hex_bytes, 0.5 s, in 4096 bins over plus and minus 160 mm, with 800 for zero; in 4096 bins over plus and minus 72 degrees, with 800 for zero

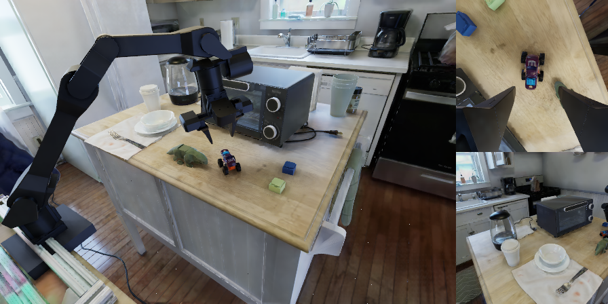R -35 300 538, 9 99 5, -91 10 -39, 58. Camera 413, -3 55 84, 100 5 0

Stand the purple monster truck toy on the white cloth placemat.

8237E08887EF80B82B531
